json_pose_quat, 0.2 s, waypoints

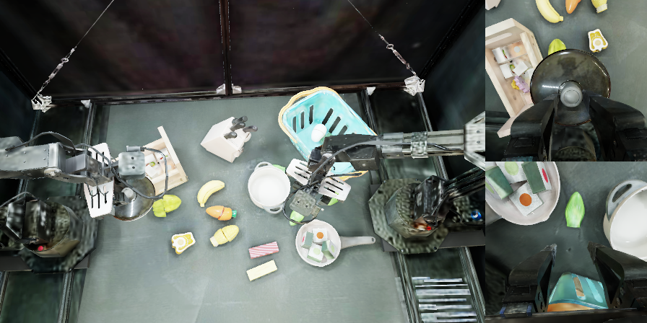R 45 -199 82, -15 6 -99, 56 83 -4, 39. L 33 238 207, 5 -30 -95, -99 -14 -1, 26. Camera -252 -10 973, 42 -2 -91, -5 -100 0
{"right": {"position": [0.045, -0.199, 0.082], "rotation": [0.082, -0.291, -0.953, -0.007], "gripper": 0.039}, "left": {"position": [0.033, 0.238, 0.207], "rotation": [0.095, 0.747, -0.647, 0.118], "gripper": 0.026}}

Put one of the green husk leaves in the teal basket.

{"right": {"position": [0.048, -0.196, 0.082], "rotation": [0.084, -0.294, -0.952, -0.015], "gripper": 0.040}, "left": {"rotation": [0.095, 0.749, -0.645, 0.115], "gripper": 0.021}}
